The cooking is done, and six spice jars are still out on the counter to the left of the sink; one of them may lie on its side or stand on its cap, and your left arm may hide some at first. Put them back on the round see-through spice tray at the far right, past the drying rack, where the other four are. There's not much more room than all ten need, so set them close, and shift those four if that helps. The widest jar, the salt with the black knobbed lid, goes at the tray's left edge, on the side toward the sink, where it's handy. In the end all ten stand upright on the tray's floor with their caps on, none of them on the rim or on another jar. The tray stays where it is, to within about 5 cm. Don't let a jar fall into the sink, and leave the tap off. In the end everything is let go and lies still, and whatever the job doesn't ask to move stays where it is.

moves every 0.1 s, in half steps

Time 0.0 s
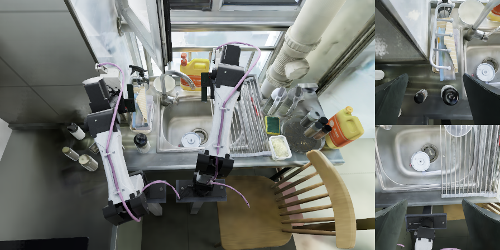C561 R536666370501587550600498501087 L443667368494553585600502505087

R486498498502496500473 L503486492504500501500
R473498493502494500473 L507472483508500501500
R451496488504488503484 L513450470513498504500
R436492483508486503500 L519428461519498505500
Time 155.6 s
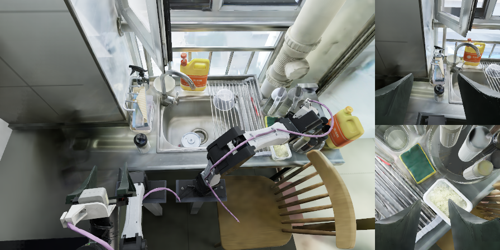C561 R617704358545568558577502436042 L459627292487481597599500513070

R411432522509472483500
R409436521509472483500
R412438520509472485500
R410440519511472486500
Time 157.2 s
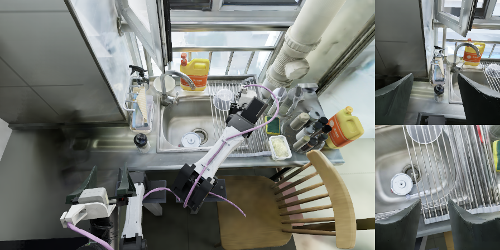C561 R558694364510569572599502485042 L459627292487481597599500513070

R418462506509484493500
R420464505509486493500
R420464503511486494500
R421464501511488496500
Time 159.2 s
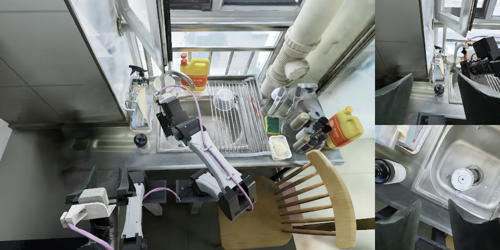C561 R488697356466574558586500551042 L459627292487481597599500513070

R428496484511488508500
R428498484511488510500
R430500484511488510500
R432506484509488510500
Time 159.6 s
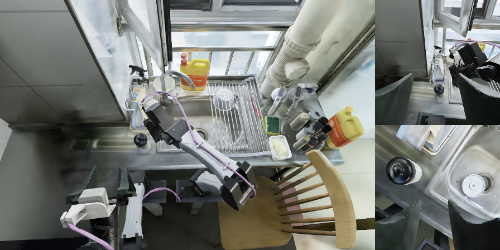C561 R475701352459574553579499561042 L459627292487481597599500513070

R432510484509488510500
R435510487509490510500
R455498492508496512500
R462492496508498512500
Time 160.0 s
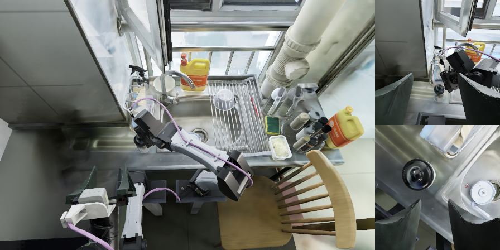C561 R466707349456575549574499568042 L459627292487481597599500513070

R464490498510498512500
R464492498510498512500
R470492497508498512500
R474486500508500512500
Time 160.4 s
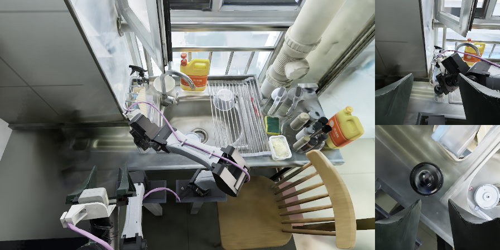C561 R462711347454575547571499570042 L459627292487481597599500513070

R475480502508500512500
R475480502508500513500
R475478502508500513500
R476478500508500513500
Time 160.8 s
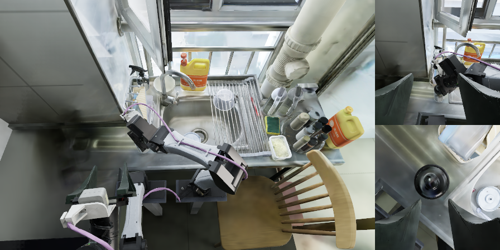C561 R459713346454576546570499572042 L459627292487481597599500513070

R478480500508500513500
R481476503508502513500
R487472504508504512500
R489470506508504513500
